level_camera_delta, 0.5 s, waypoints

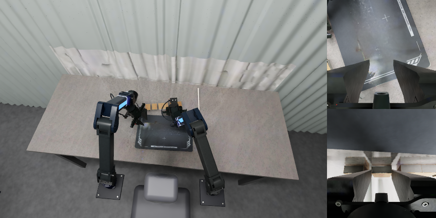R 66 1145 637, -6 63 77, -100 0 -8, 36. L -122 1037 475, 43 89 -18, -39 1 -92, 41. Camera 1161, 0 88 48, 100 0 0

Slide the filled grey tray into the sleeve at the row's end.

R500500497502499500490 L499500501500500501499
